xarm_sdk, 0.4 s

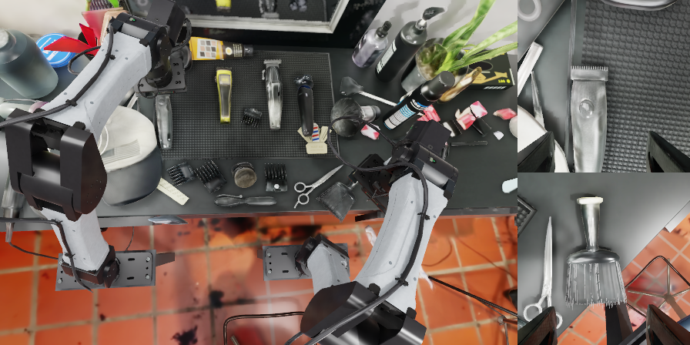R 160 -348 131, 8 -10 -99, -74 -67 1, 59. L 404 103 95, 15 5 -99, 13 -99 -3, 60. Camera 40 -27 814, 22 -11 -97, -3 -99 11
right.set_servo_cartesian([159.6, -348.4, 131.0, 179.6, -7.5, -48.0])
right.set_gripper_position(515)
left.set_servo_cartesian([403.6, 103.3, 95.2, -178.2, -9.0, 7.1])
left.set_gripper_position(521)

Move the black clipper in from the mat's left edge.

right.set_servo_cartesian([159.6, -348.5, 131.2, 179.6, -7.6, -48.0])
right.set_gripper_position(517)
left.set_servo_cartesian([388.9, 115.9, 96.5, -179.3, -7.0, 5.4])
left.set_gripper_position(523)
